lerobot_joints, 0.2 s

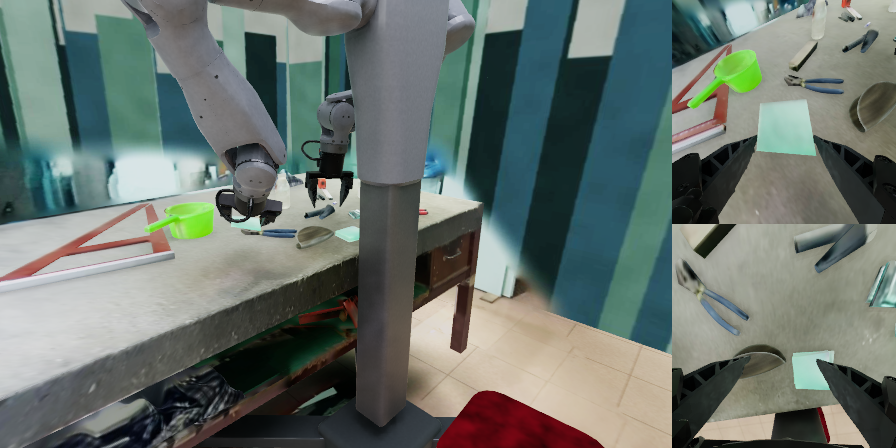R joints -38 -56 -9 -117 138 -17 -76, 230 -24 96, 7 5 -100, -29 -96 -7, 81. L joints 9 -4 71 -123 -44 -13 36, 221 255 98, 66 -25 -71, -52 -83 -20, 70. Camera -546 720 384, 67 -67 -31, -71 -71 0
{"right_j1.pos": -37.6, "right_j2.pos": -55.8, "right_j3.pos": -8.8, "right_j4.pos": -116.9, "right_j5.pos": 137.9, "right_j6.pos": -16.5, "right_j7.pos": -75.9, "right_grip.pos": 99, "left_j1.pos": 8.9, "left_j2.pos": -4.4, "left_j3.pos": 71.2, "left_j4.pos": -123.1, "left_j5.pos": -44.3, "left_j6.pos": -12.7, "left_j7.pos": 36.3, "left_grip.pos": 85}

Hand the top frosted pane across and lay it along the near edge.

{"right_j1.pos": -37.9, "right_j2.pos": -52.5, "right_j3.pos": -13.7, "right_j4.pos": -118.3, "right_j5.pos": 137.1, "right_j6.pos": -10.2, "right_j7.pos": -74.3, "right_grip.pos": 100, "left_j1.pos": 6.4, "left_j2.pos": 9.6, "left_j3.pos": 73.9, "left_j4.pos": -119.4, "left_j5.pos": -46.7, "left_j6.pos": -16.2, "left_j7.pos": 27.1, "left_grip.pos": 70}
